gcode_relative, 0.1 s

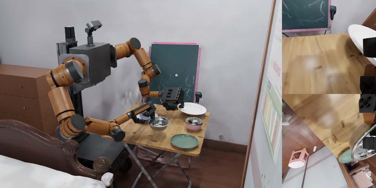R 482 -201 91, 51 5 -86, -82 -26 -50, 3, tips -99 -84 138, -82 -92 134, -52 -97 124, -37 -91 43, -19 -109 35. L 606 164 68, 34 32 -89, 82 35 44, 0, tips -99 85 137, -89 98 126, -44 75 95, -36 90 44, -18 109 36. Camera 938 -1678 862, -32 88 -34, 94 34 0

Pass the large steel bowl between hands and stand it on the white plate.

T1 G91 G1 X-0.4 Y0.4 Z5.7 A0.0 B0.0 C0.0 S2.1
